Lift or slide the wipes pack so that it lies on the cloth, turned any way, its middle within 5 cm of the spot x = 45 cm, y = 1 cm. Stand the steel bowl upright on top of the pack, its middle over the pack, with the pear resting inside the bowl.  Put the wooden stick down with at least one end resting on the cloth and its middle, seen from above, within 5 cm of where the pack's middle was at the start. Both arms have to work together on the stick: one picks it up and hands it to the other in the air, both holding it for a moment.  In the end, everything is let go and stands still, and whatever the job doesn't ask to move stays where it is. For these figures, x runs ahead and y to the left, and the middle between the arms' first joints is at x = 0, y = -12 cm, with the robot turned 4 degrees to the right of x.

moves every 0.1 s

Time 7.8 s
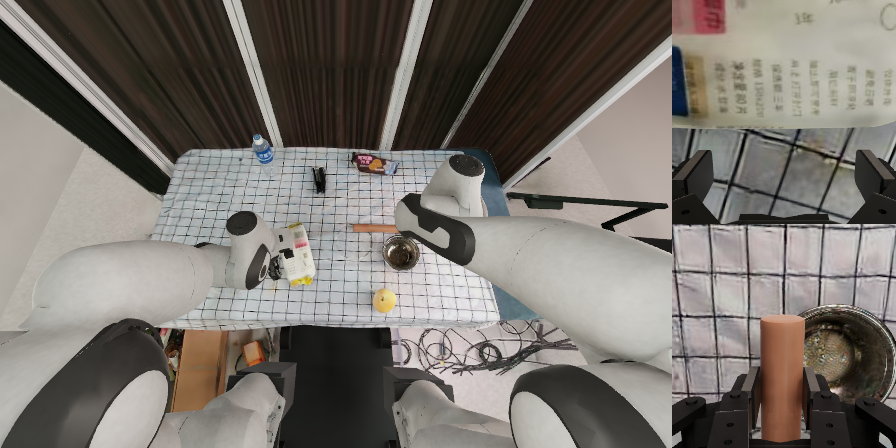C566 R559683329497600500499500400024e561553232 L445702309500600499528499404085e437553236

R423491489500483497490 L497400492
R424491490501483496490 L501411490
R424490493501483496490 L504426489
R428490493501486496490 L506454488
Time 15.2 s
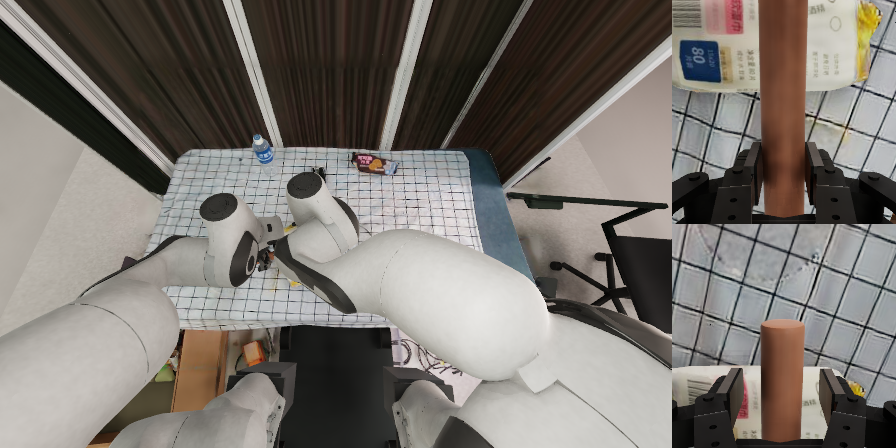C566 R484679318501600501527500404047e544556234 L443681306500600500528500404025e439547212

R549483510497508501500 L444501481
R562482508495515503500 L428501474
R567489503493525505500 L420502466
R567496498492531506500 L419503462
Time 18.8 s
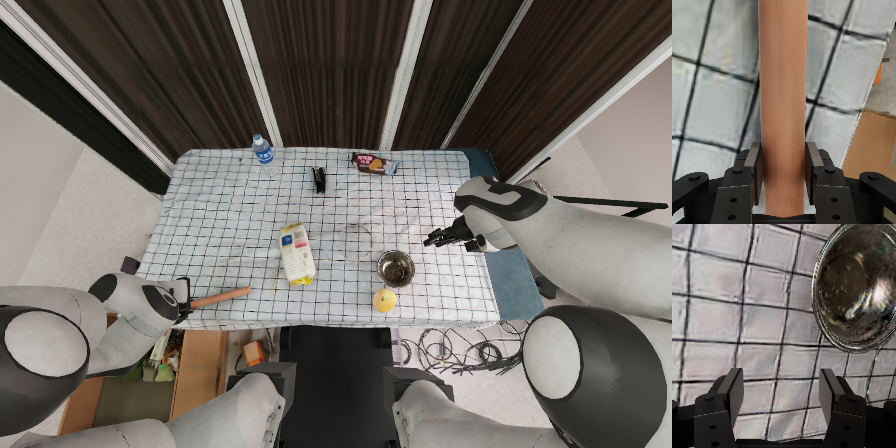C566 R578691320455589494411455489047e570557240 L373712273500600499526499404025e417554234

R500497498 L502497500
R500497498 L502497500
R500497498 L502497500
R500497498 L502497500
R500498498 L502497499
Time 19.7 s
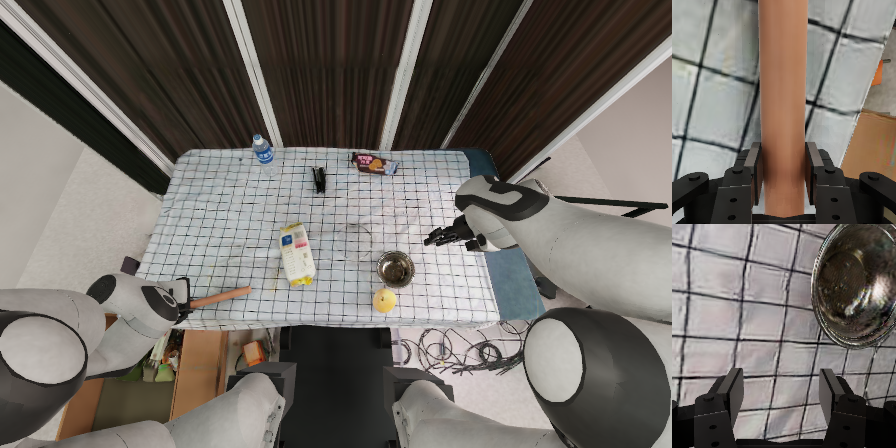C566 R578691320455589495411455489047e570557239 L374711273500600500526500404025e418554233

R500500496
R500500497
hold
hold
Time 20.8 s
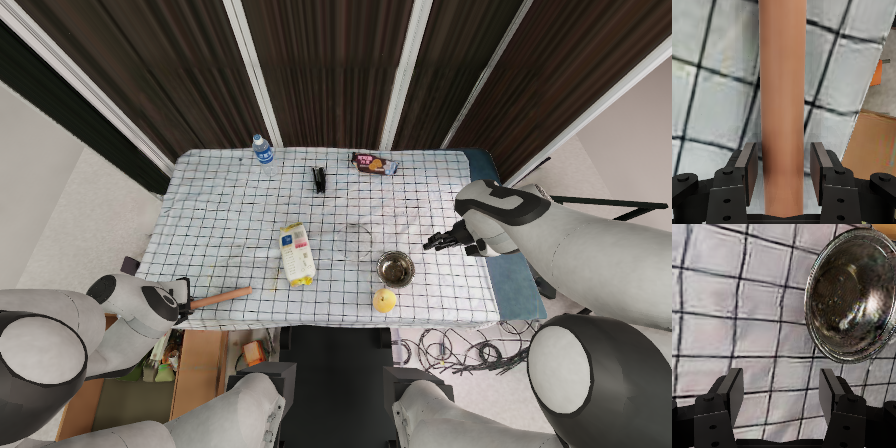C566 R576691314455589493412454490047e570556236 L374711273500600500526500404039e418554233

R480497452 L500500500500500500526
R485496466 L500500500500500500515
R490497482503499498500
R490508495503499498500 L500487500
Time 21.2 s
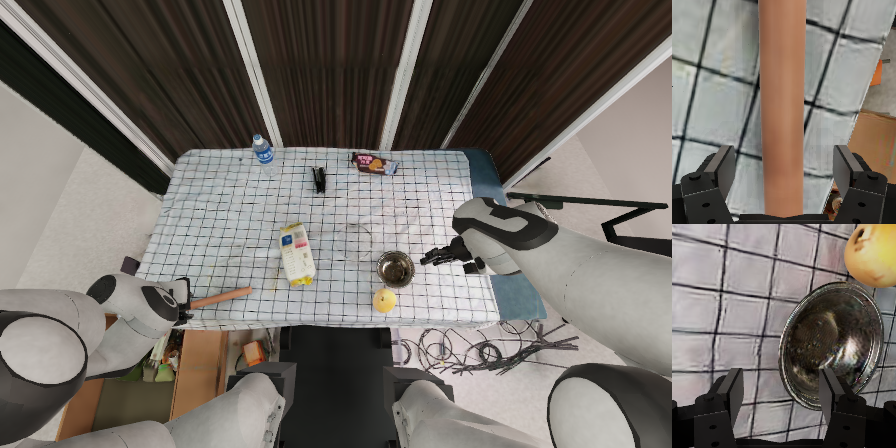C566 R572690303454589493412454491047e568552228 L374711273500600500526500404059e418553232

R487521501502499498500 L500475500
R484532503 L500455501
R482539503 L501439501
R485539504 L501429501
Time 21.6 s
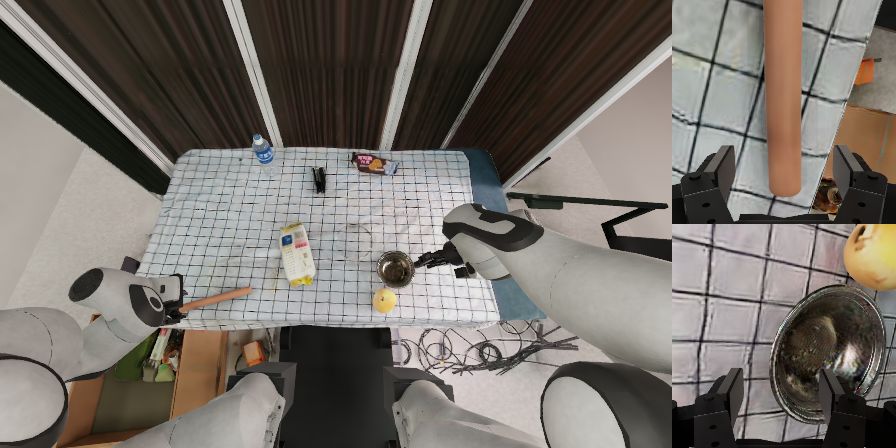C566 R568695302455589494412454491047e567553230 L373700274501600498526498403059e422550221

R488537505 L501425499
R490533505 L500436497
R490530506 L498448495
R493523507 L495469494499499503500
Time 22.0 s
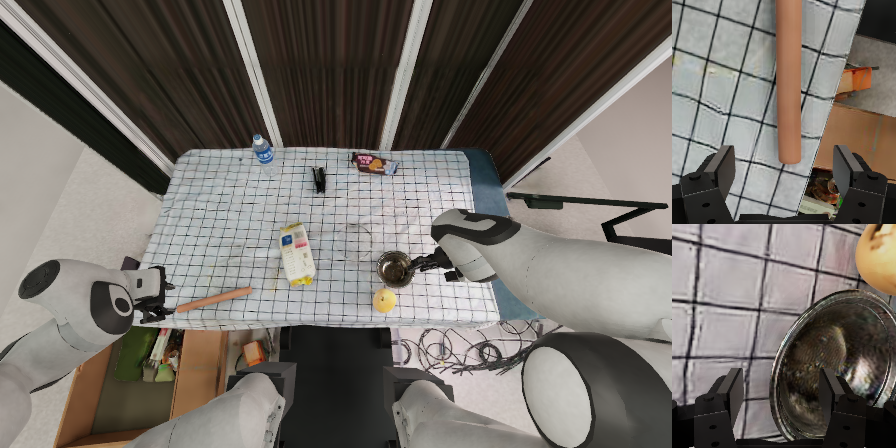C566 R564703301455589494412454491047e567555236 L375681275503600502526501403059e430548200

R496517508 L493486493498499503500
R498512508 L492497494497499503500
R499509509 L491503494497499504500
R499508510502499499460 L491503494497499504500
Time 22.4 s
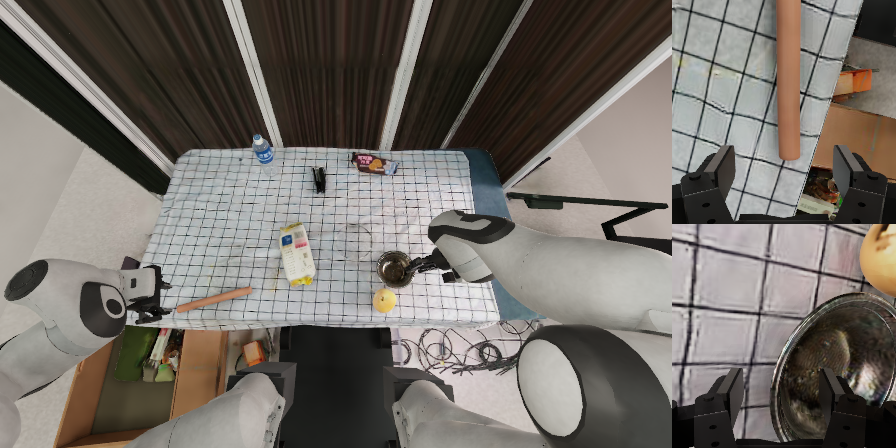C566 R564704301455589494411455491046e567556237 L376678275503600502526501403059e432548196

R499508509502499499460 L491503494497499504500
R499508508501499499460 L493503495497499503500
R499506507500499500470 L495503497
R500504506500500500484 L497504499
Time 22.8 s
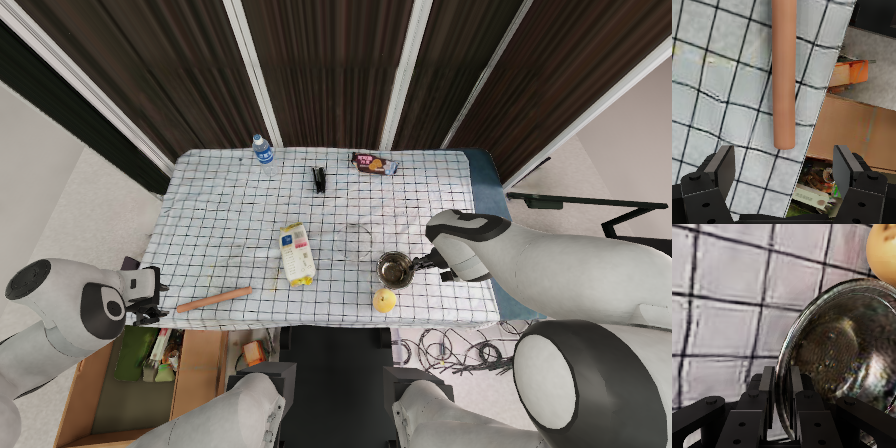C566 R563705303456589495411455489009e567556238 L374678273500600500527500404059e433548196

R501503503500500500491 L498504500
R501503501500500500491 L498503501
R501503500500500500491 L498502501
R501503500 L498501502
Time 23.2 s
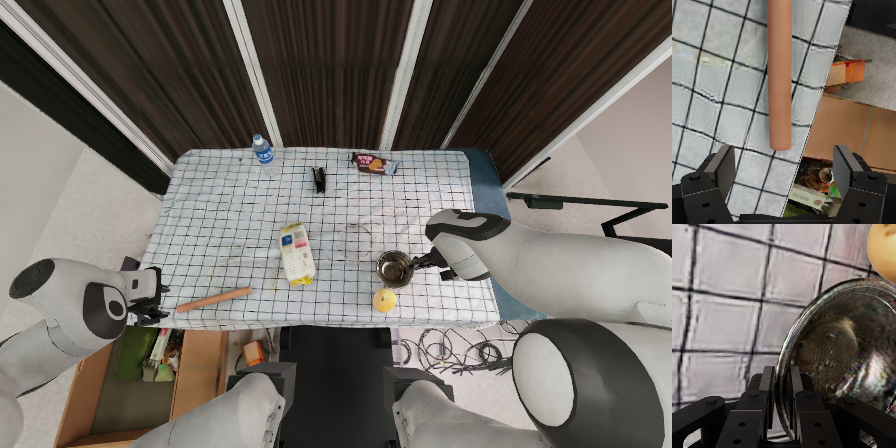C566 R563706303456589495411455489009e567556239 L374679273500600499527499404059e432548197

R501503500 L497499503
R501503500 L498499503
R501503500 L498499502
R501485504 L499499502
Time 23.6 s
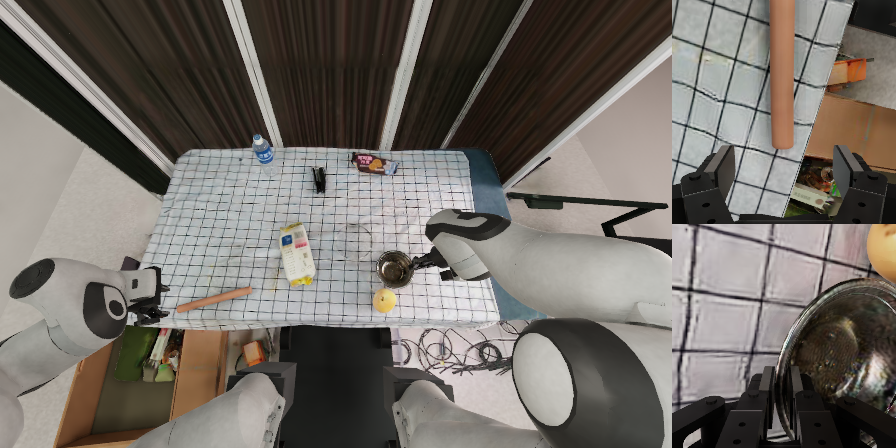C566 R563705303456589495411455489009e567556238 L374679273500600499527499404059e432548198

R501467508
R495443514
R488420517
R467418517499497500491
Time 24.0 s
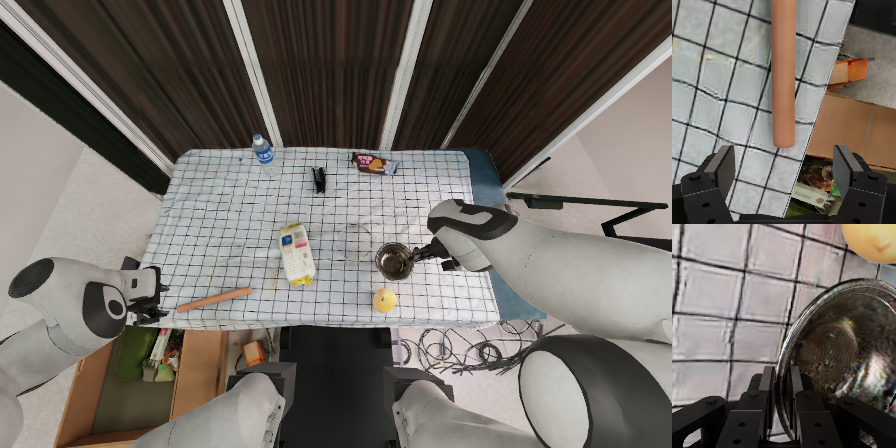C566 R561695309455589495412455488009e566554234 L374679273500600499527500404059e432548198

R449425514499494499491
R431450508499490499491
R421473504498488498491
R418489502497487497491
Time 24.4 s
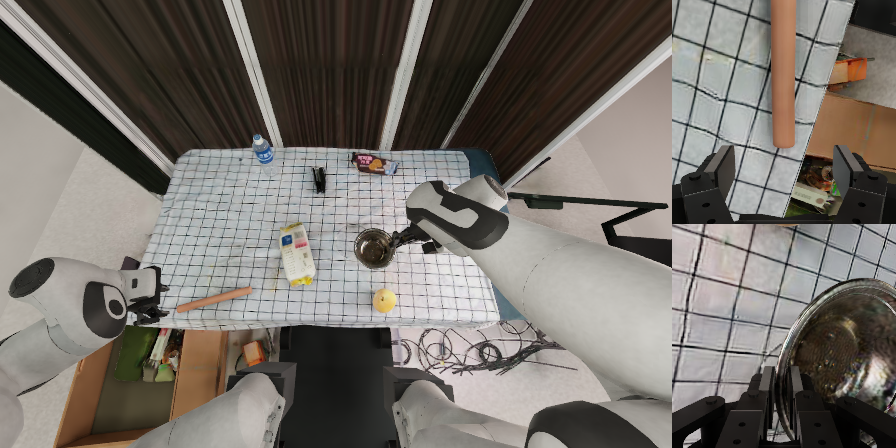C566 R539680315455589492414454479009e561551227 L374679273500600499527499404059e432548198

R420496504497487497491
R423499509498488497491
R425500514499488497491
R425501517499488497491
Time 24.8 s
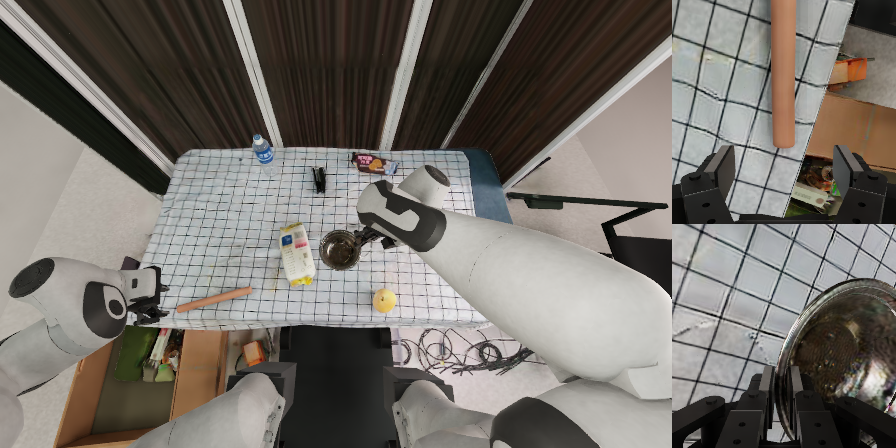C566 R512680316456589485418454467009e555553232 L374679273500600499527499404059e432548198

R424500518499488497491
R424501519499488497491
R424502520499488497491
R435508518499490496491
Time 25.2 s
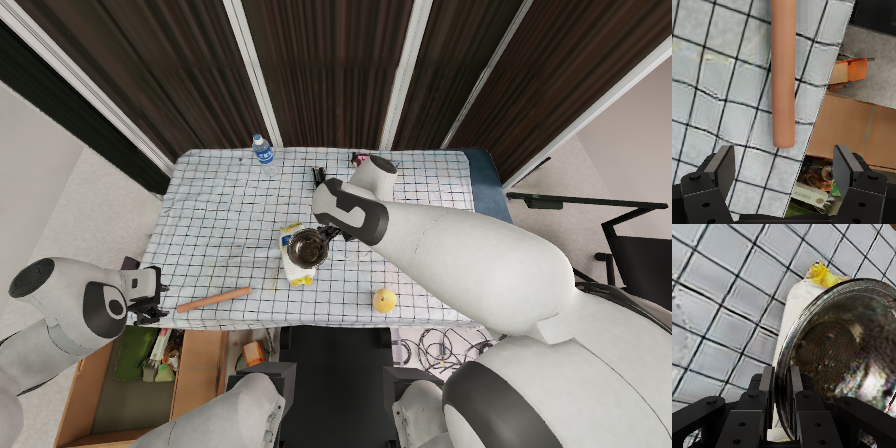C566 R486681320458588479423453457009e548559241 L374679273500600499527499404059e432548198

R446514517499492496491
R468521513499495496491
R485525511499498496491
R499523510500500496491
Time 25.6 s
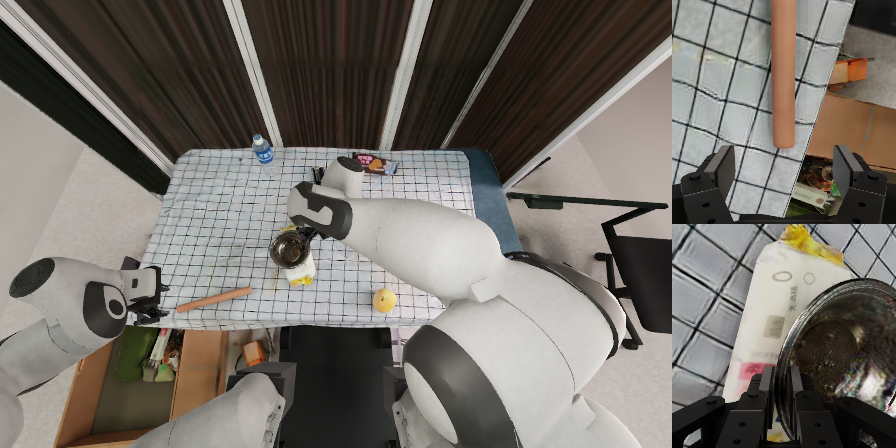C566 R473689323460588476425453453009e542566250 L374679273500600499527499404059e432548198

R506518508500501496491
R507507507501500497491
R507498505501500497491
R507494505502499497491
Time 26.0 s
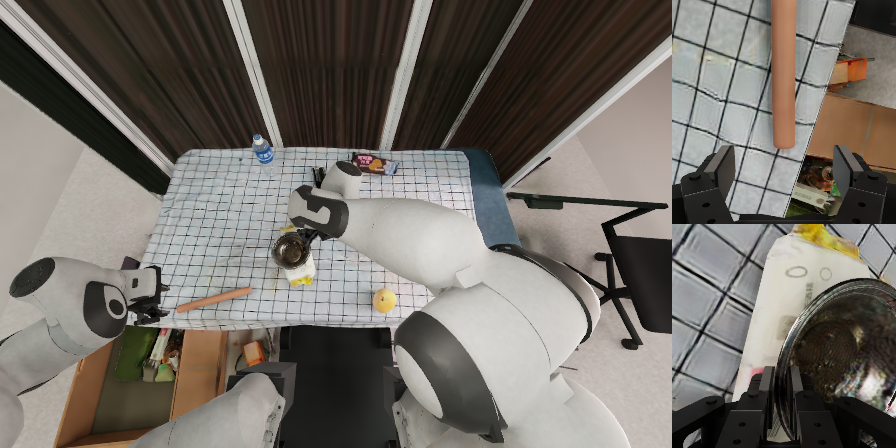C566 R473694323460588475425453454009e541569253 L374679273500600499527499404059e432548198

R507494504501499497491
R507494504501499497491
R507494504501499497491
R507495503
R506495502
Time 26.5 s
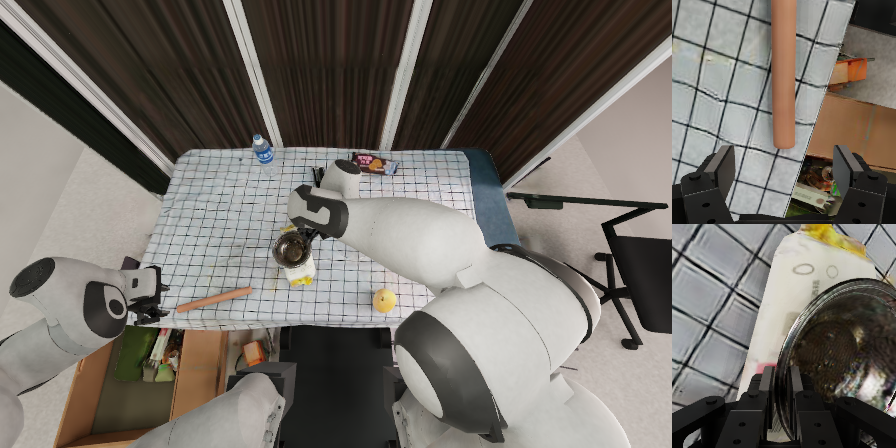C566 R473693325462589476425455452009e541569253 L374679273500600499527499404059e432548198

R504496500
R503496498
R501496497
R500496496
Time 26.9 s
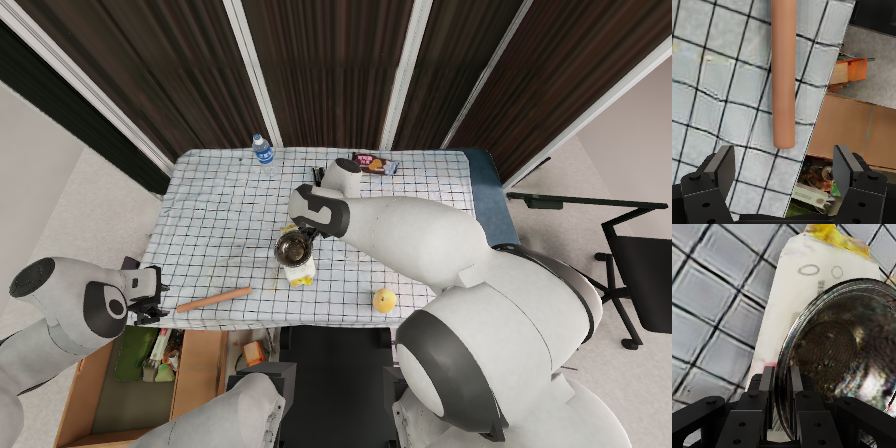C566 R474693325463590476424456453009e541568253 L374679273500600499527499404059e432548198

R500496497
R500497498
R500498498
hold
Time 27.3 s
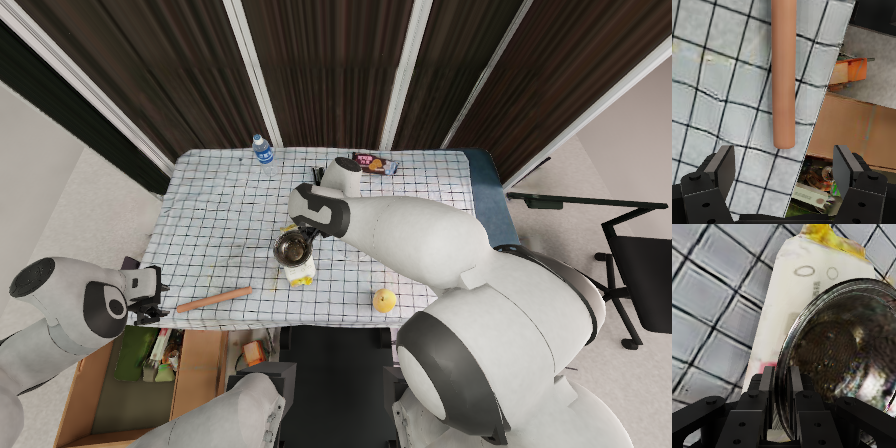C566 R474692325463589476424455453009e542568252 L374679273500600499527499404059e432548198

hold
R501501498
R501501498
R501501499
R501501499
R501501499
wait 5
R500500500501500500525
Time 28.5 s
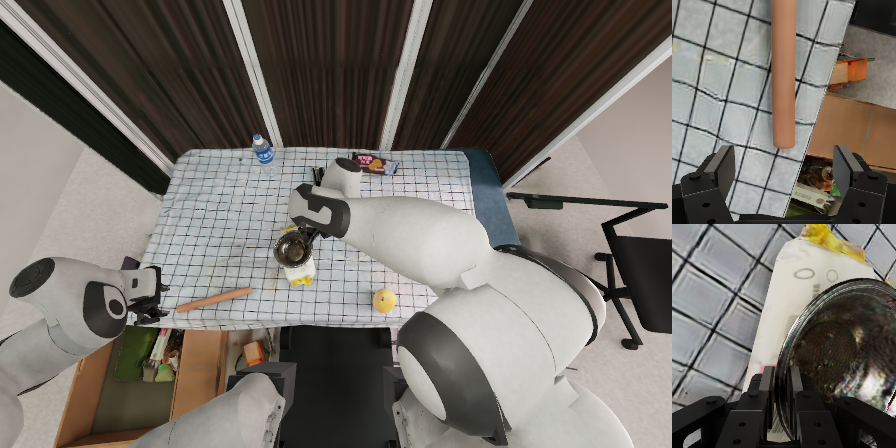C566 R474692324463589475424455453009e542568252 L374679273500600499527499404059e432548198

R500500500501500500525
R500500500501500500525
R500500500501500500515
hold
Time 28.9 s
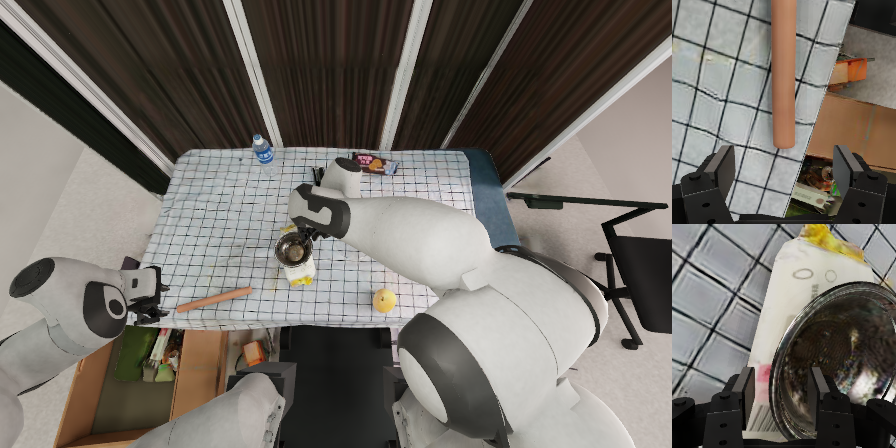C566 R474692324463590476424455453034e542568252 L374679273500600499527499404059e432548198

hold
hold
hold
hold
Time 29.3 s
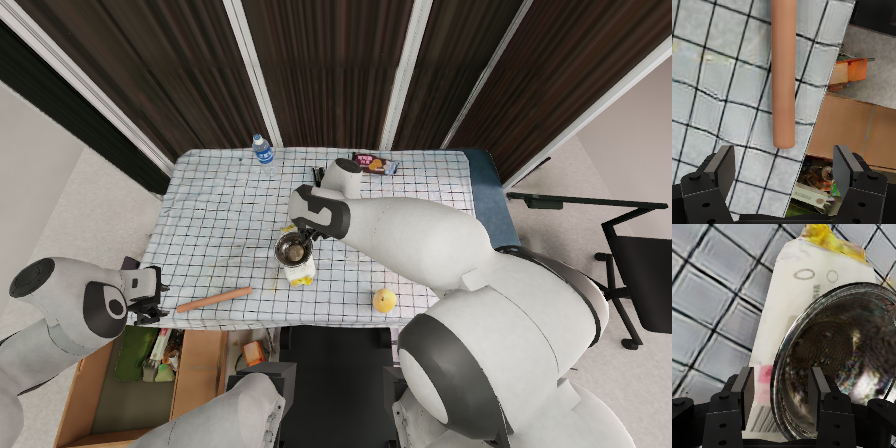C566 R475692324463590476424456453034e542567251 L374679273500600499527499404059e432548198

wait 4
R505486504
R511472508
R524454509500505497540
R536440508500510493540
R549450489500516489540
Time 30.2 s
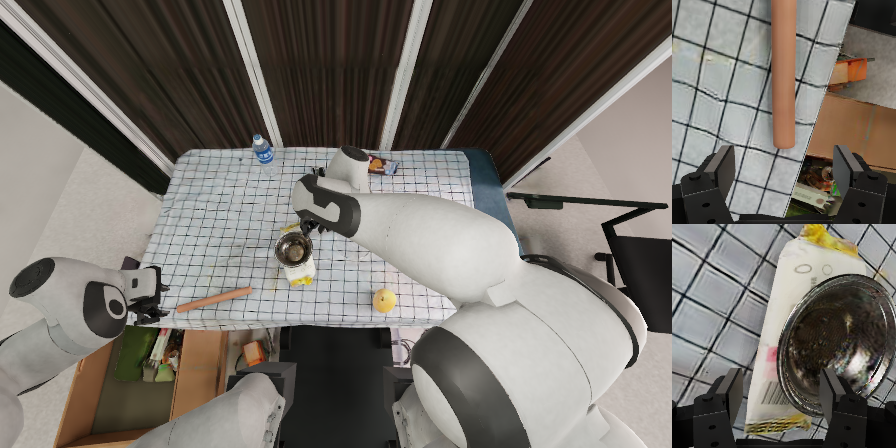C566 R480681328464591480420459457054e545563246 L374679273500600499527499404059e432548198

R558465467500519487537
R562486446499521485525
R564500435500521484514
R563506433501522484500
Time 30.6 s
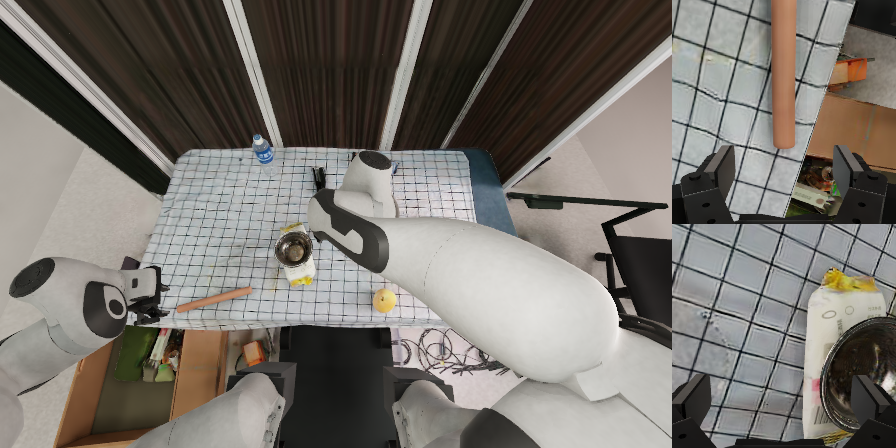C566 R497676316474595486408471474085e550553230 L374679273500600499527499404059e432548198

R562506433502522485500
R561504435502522486500
R560502437502522486500
R560500439503522486500
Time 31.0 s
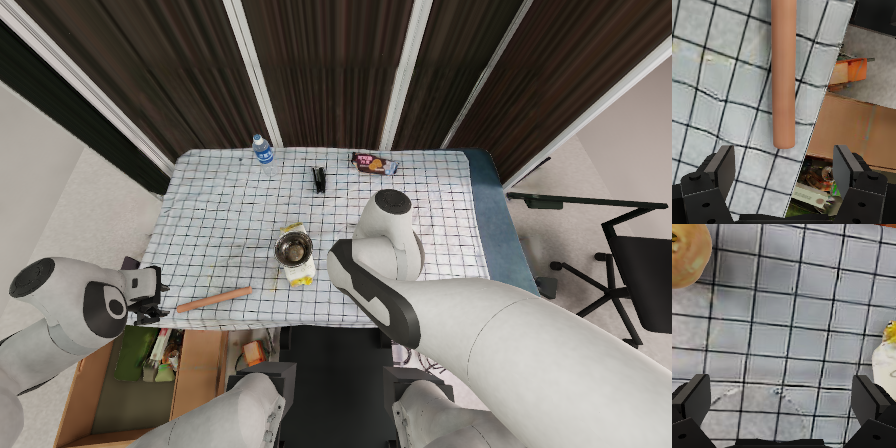C566 R515679297487599490401486495085e555548212 L374679273500600499527499404059e432548198

R560500441503522486500
R559507443504521487500
R557513445504520488500
R542524459503514491500
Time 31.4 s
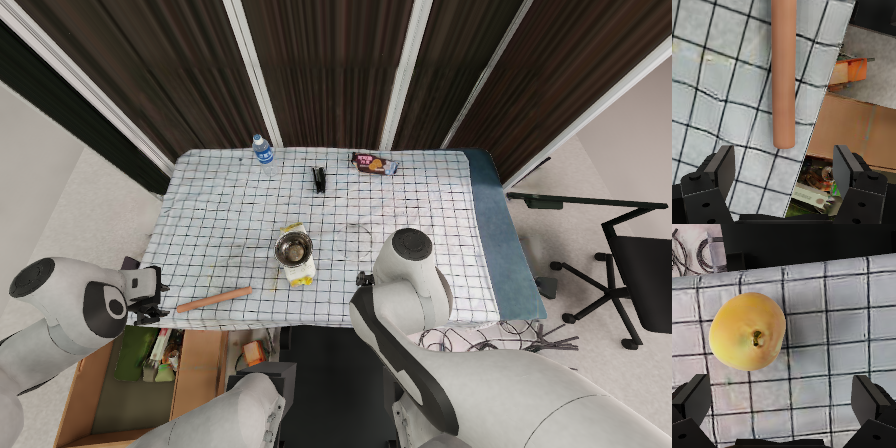C566 R531683280499600493401500515085e559547196 L374679273500600499527499404059e432548198

R529531473503508495500e486501491
R514523489502504498500e485500504
R505514498501503499500
R498505504
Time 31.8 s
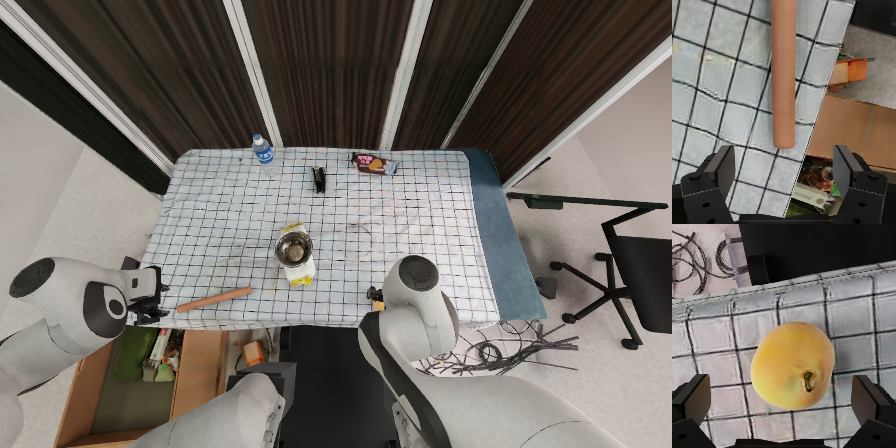C566 R538689273504600496402504519085e556548192 L374679273500600499527499404060e432548198

R494501506499502502500
R493501506499502503500
R493501506498502503500
R494501506
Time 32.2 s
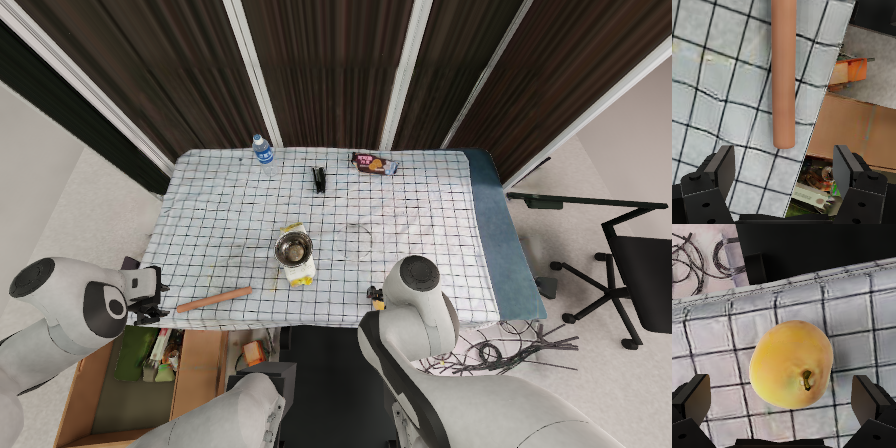C566 R538689274503600496402503521085e556548192 L374679273500600499527499404060e432548198

R495501505
R496501504
R498500502
hold
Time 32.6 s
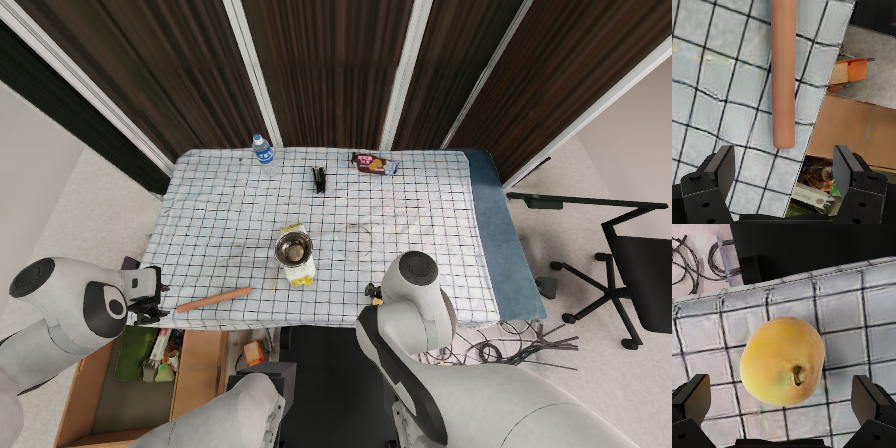C566 R537690275501600495402502521085e556547195 L374679273500600499527499404060e432548198

hold
R501499499
R501498498
R501498498
R501498499
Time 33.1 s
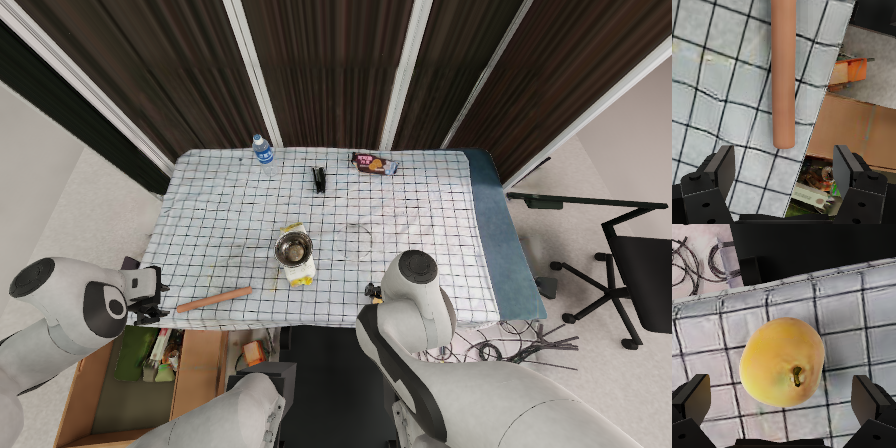C566 R537690275501600494402502521085e556547195 L374679273500600499527499404060e432548198

R501498499
R501498500
R501498500
R501498500
R501498500
R501498500
R501498500
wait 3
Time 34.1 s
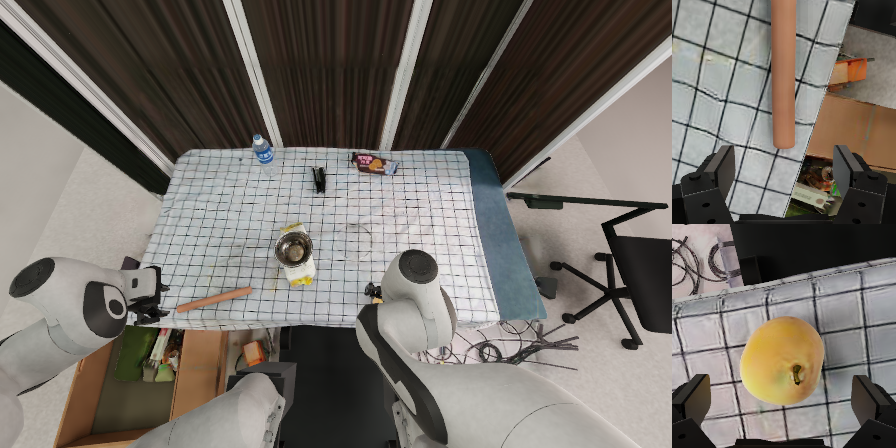C566 R537689275501600495402502521085e556547195 L374679273500600499527499404060e432548198

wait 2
R501501499
R501516500
R502530502
R501543503
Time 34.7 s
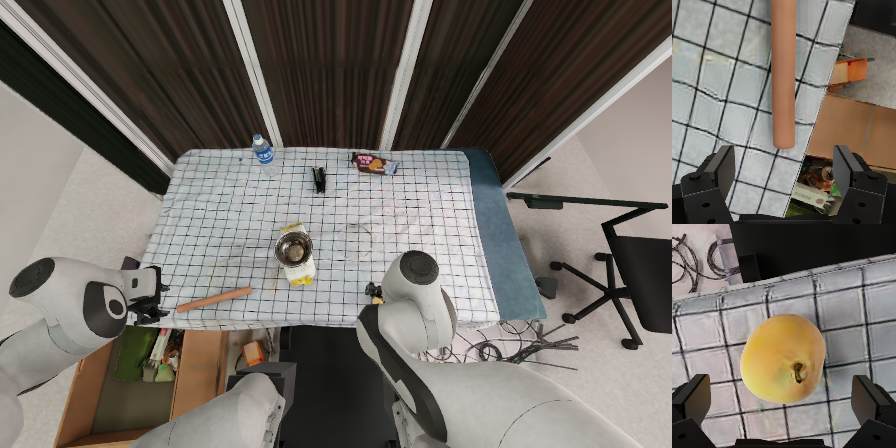C566 R537691276501600496402502521085e556547197 L374679273500600499527499404060e432548198

R500553502
R499557500
R496556499
R494542499
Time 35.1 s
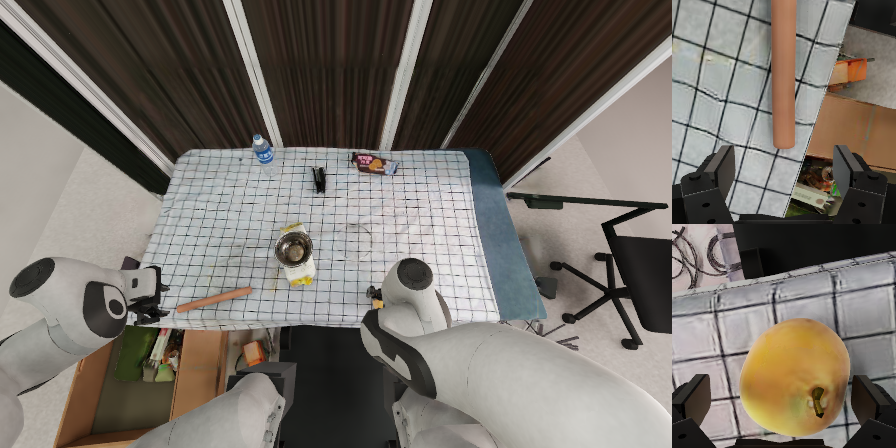C566 R539704275502600496402503520085e555548213 L374679273500600499527499404060e432548198

R492528501
R492515504
R493508507
R493505506
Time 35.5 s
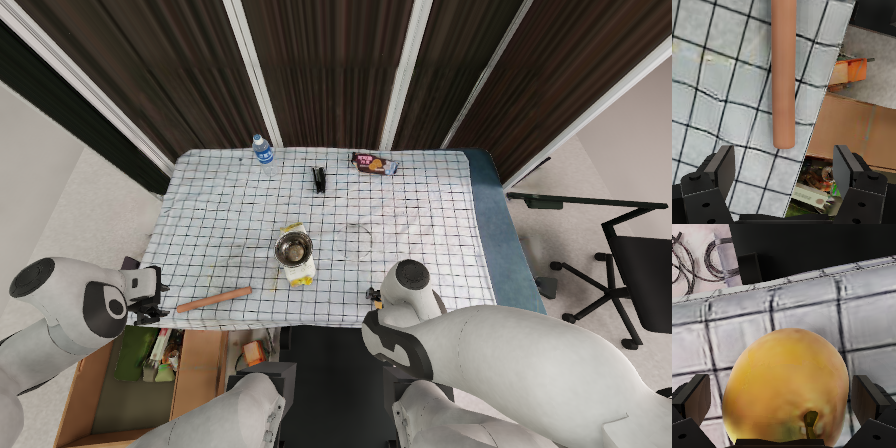C566 R539707275501600494402502520085e555550221 L374679273500600499527499404060e432548198

R492506504
R493506502501500500488
R495506501500500500488
R497504500500501500486
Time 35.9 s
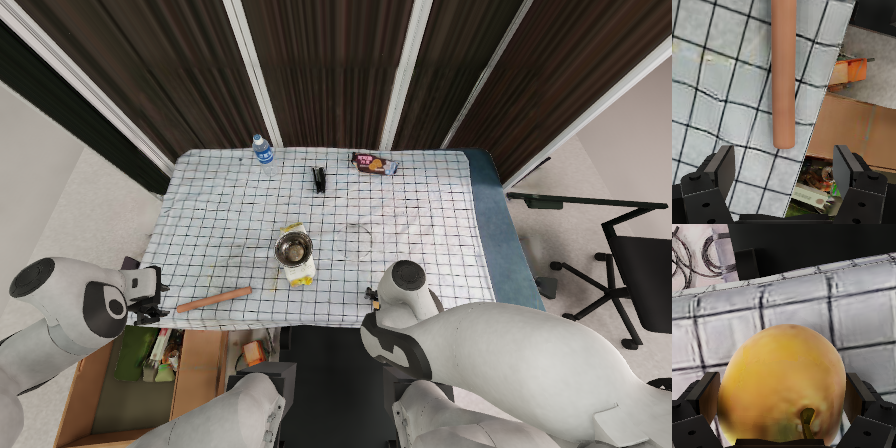C566 R537708276501600495402502519073e555550222 L374679273500600499527499404060e432548198

hold
R500499501500502500492
R501498500500502500494
R501498500500502500460
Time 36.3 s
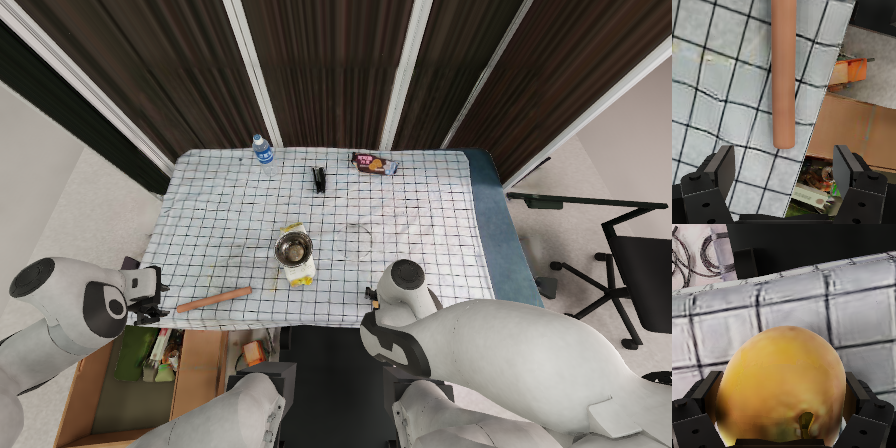C566 R537709276501600495402502519068e555550223 L374679273500600499527499404060e432548198

R501498499500501500460
R501480499500499500460
R501463499500497500460
R499437499500494500490
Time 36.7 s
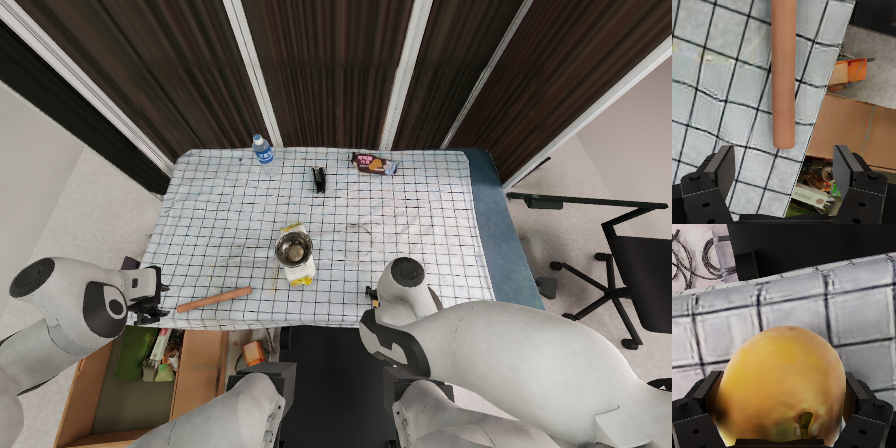C566 R537706276502600494402503519067e555550219 L374679273500600499527499404060e432548198

R497415500501492500490
R483407507502490500490
R470408511503489501490
R450432518503489502490
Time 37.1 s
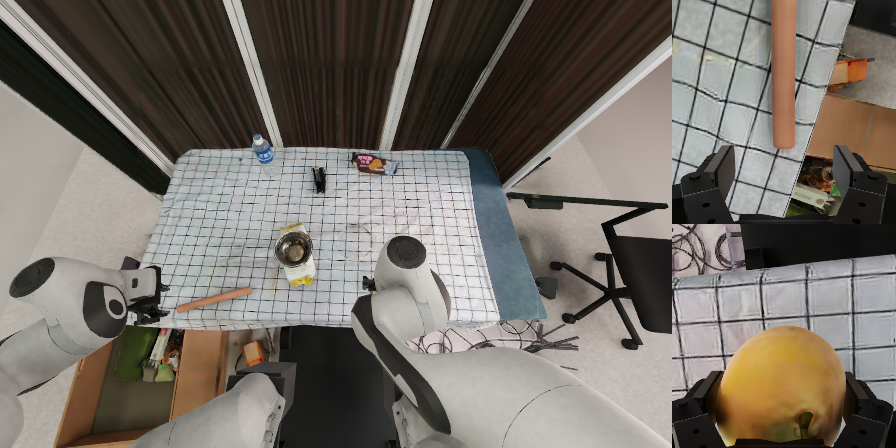C566 R532683281504600495401505511067e557547198 L374679273500600499527499404060e432548198

R436456523501489503490
R426480527499489503490
R422496530496490502490e476501555
R419505534495491501490e474504570
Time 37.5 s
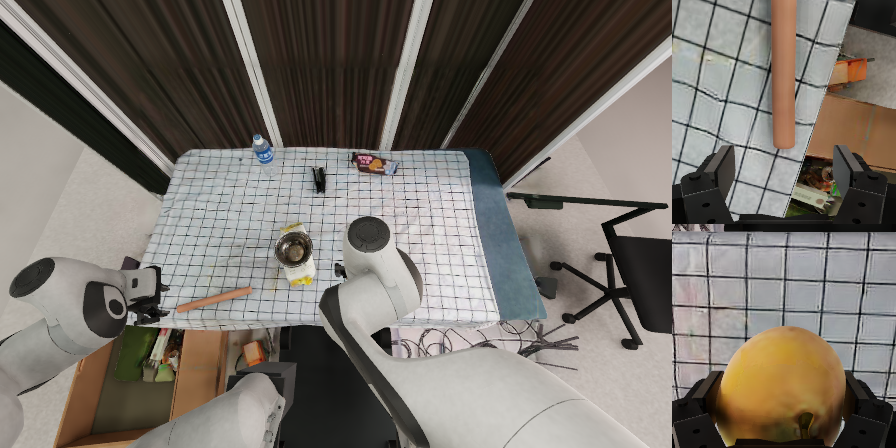C566 R512673290503600500400503500067e555548201 L374679273500600499527499404060e432548198

R419507537494491501490
R421506540495491501490
R424503542496491500490
R424501542496492499490
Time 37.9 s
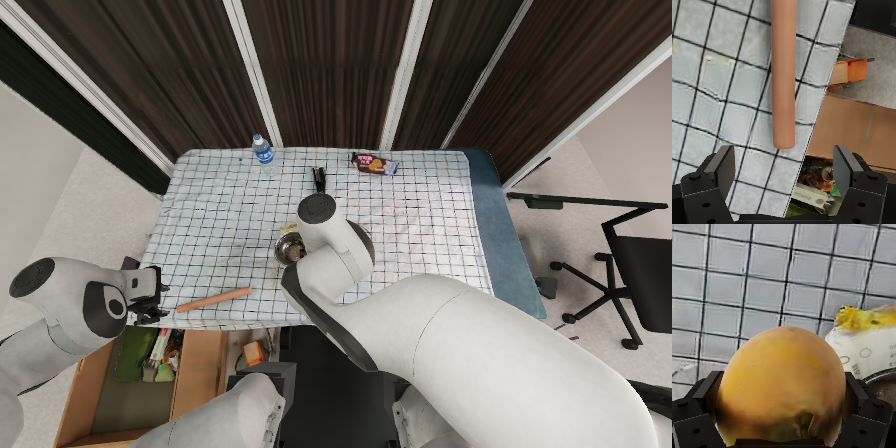C566 R489676302501600497401501490067e547551221 L374679273500600499527499404060e432548198

R423499542498492498490e452527549
R422502540499492497490e448530543
R425507537499492498490
R447519527499495498490
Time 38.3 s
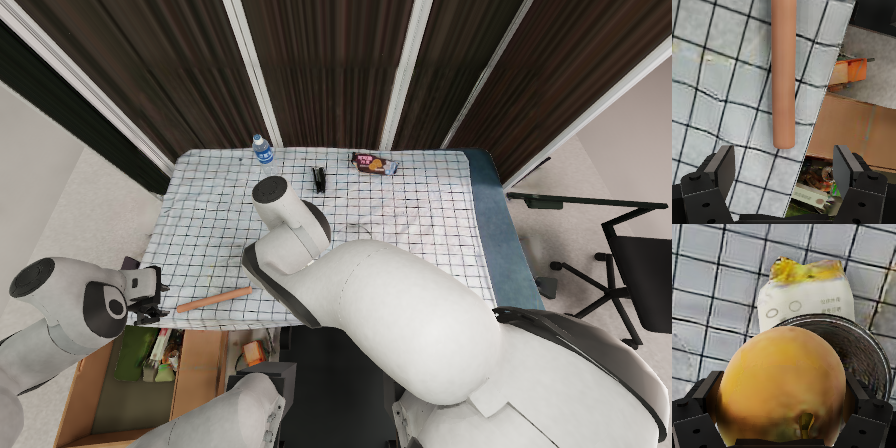C566 R467679312502600497402502482067e535559234 L374679273500600499527499404060e432548198

R467527520
R486519512
R494505506e489507503
R496492503e495499495
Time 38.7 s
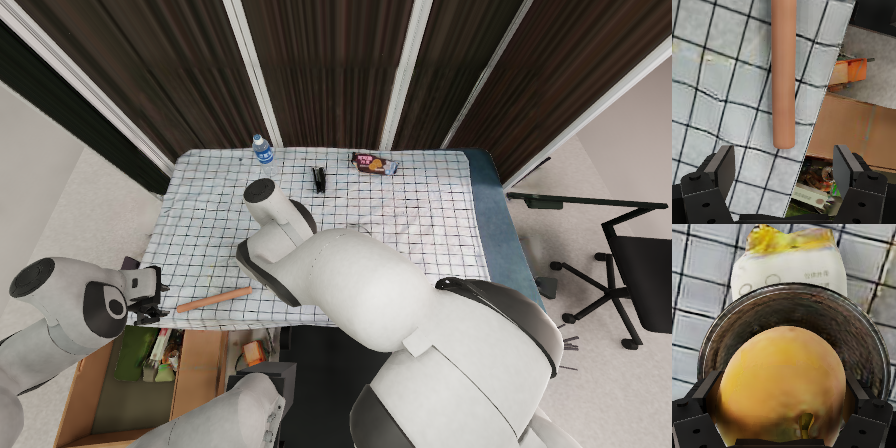C566 R463689317506600496402505480067e527566241 L374679273500600499527499404060e432548198

R494484499
R492483495499500503490
R492484493498500504490
R495486493498500503490
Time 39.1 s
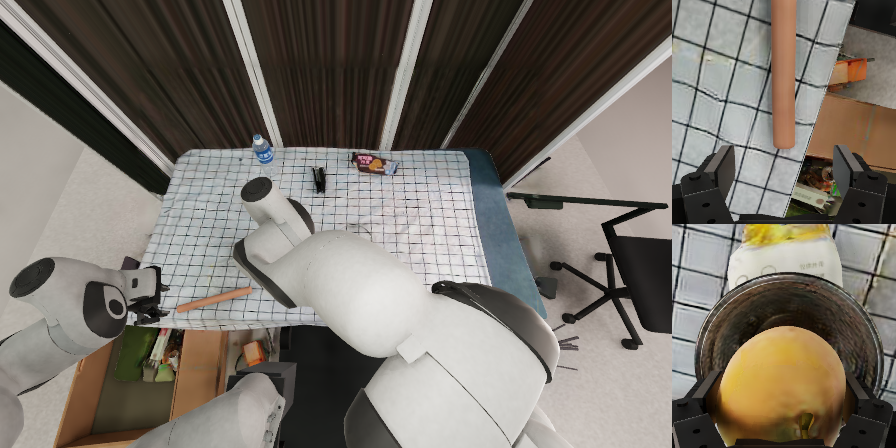C566 R462687318505600498402504481067e526566240 L374679273500600499527499404060e432548198

R499489494
R501493495
R502498496
R503502497
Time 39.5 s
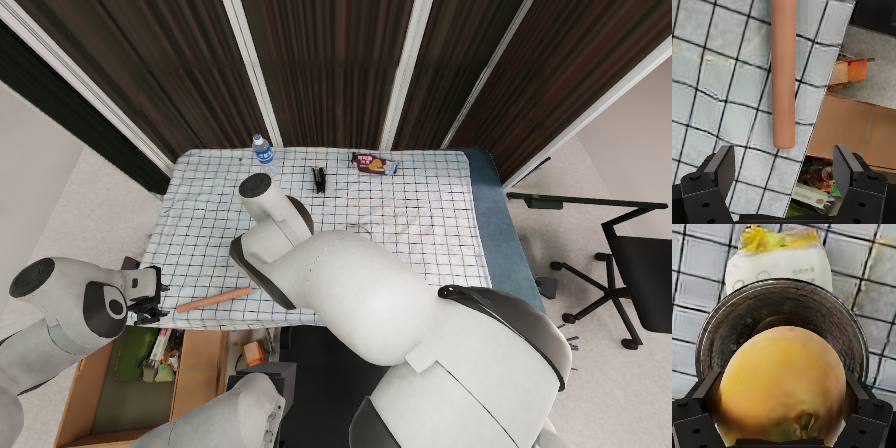C566 R461684317503600496402503481067e527565239 L374679273500600499527499404060e432548198

R503503498
R503504498
R502503499
R501502500
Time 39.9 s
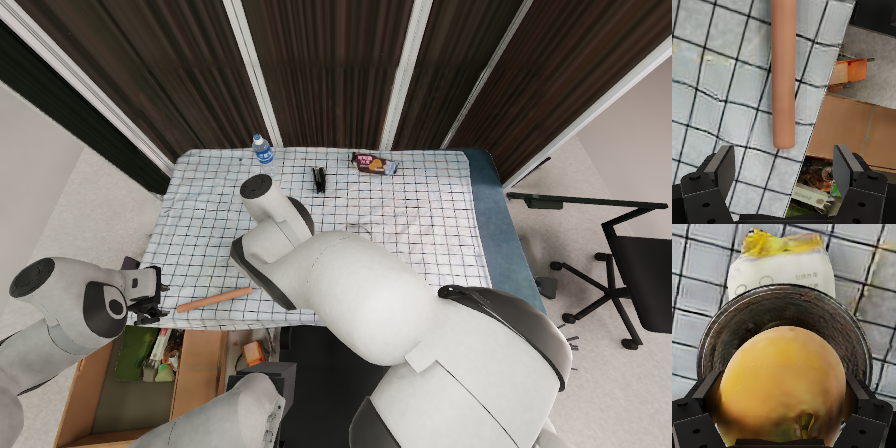C566 R462684316504600496402503480067e527565239 L374679273500600499527499404060e432548198

hold
hold
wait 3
R499508501
R500517501
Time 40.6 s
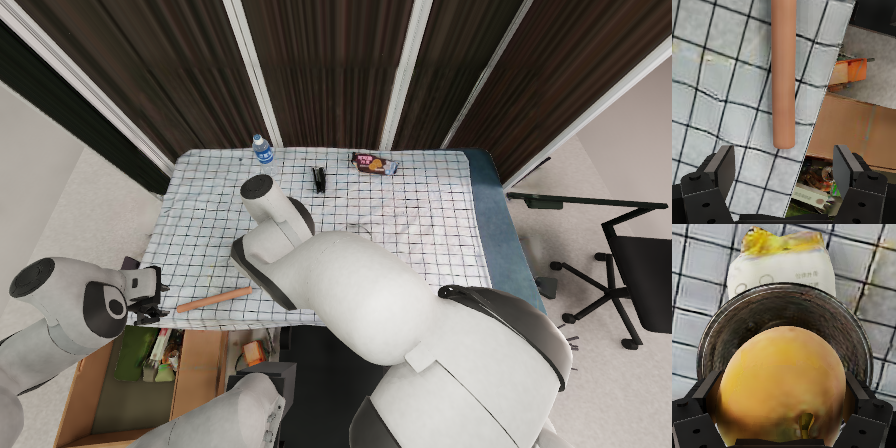C566 R462685316504600496402503480067e527565239 L374679273500600499527499404060e432548198

R500523500
R500527501e483511502
R499527502e480512501
R498525503
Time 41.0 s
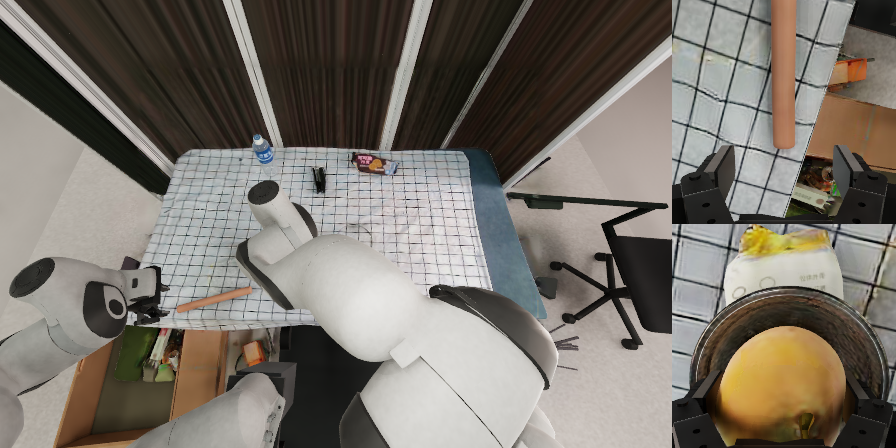C566 R463691316503600496402502481067e525566239 L374679273500600499527499404060e432548198

R496518502
R495512501
R496506502
R497503503
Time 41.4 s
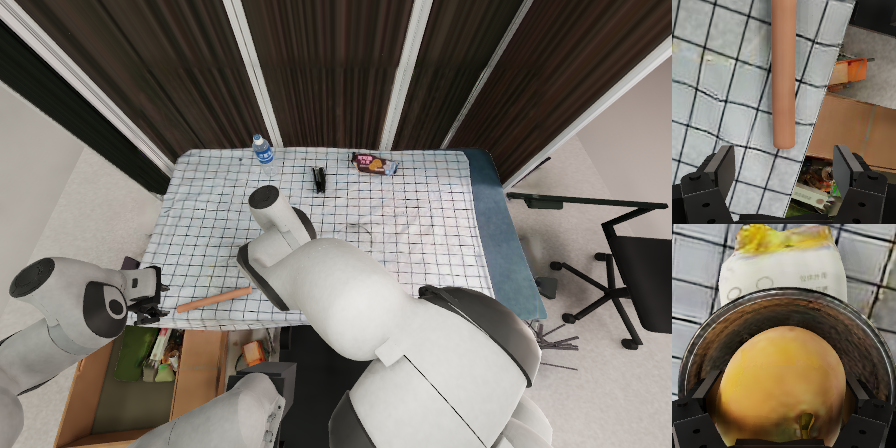C566 R462694316503600496402502481067e522568239 L374679273500600499527499404060e432548198

R497502503500500500514
R497503502500500500514
R497503502500500500514
R497502502500500500509
